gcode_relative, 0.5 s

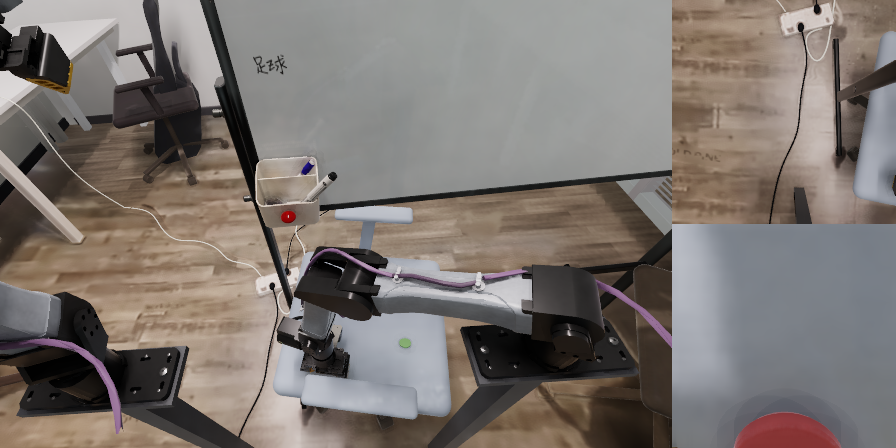R 138 25 496, -2 -2 -100, -22 -97 2, 64. L 272 359 1235, 46 1 -89, 2 -100 0, 93. Camera -166 -35 1418, 66 1 -75, -5 -100 -6

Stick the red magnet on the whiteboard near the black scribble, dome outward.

T1 G91 G1 X-0.7 Y1.4 Z-0.3 A0.2 B0.0 C0.6 S23.9
